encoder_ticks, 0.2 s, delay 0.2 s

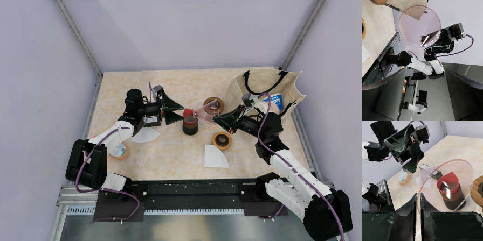R joints 18 49 25 30 -42 30, 238 -97 264, 50 86 7, 79 -42 -45, 4. L joints -18 82 45 28 61 -85, 275 47 258, 19 -98 -7, 8 -6 100, 66. Camera -172 16 942, 51 4 -86, 0 -100 -4
2253,2606,2337,2388,1571,2387,4,1847,2976,2560,2365,2742,1075,66

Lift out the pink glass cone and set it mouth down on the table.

2237,2622,2311,2523,1525,2446,0,1847,2976,2560,2365,2742,1075,66
